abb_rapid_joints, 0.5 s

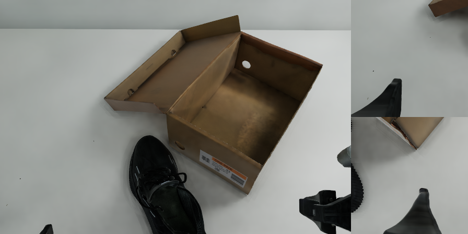R joints 19 49 -29 11 40 10, 199 -207 146, 44 25 -86, 9 -97 -23, 61. L joints -15 -2 3 1 24 -5, 168 266 124, 90 -18 -41, -17 -98 5, 100. Camera 34 32 581, 61 -2 -79, 0 -100 2
T_ROB_R: MoveAbsJ [19.1,49.4,-29.2,11.0,40.0,10.4], vmax, fine, tool0;
T_ROB_R: g_MoveTo 60.7;
T_ROB_L: MoveAbsJ [-15.3,-1.9,2.9,1.0,23.9,-4.8], vmax, fine, tool0;
T_ROB_L: g_MoveTo 100.4;

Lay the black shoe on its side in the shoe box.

T_ROB_R: MoveAbsJ [32.4,68.4,-44.6,11.0,50.4,25.8], vmax, fine, tool0;
T_ROB_R: g_MoveTo 43.0;
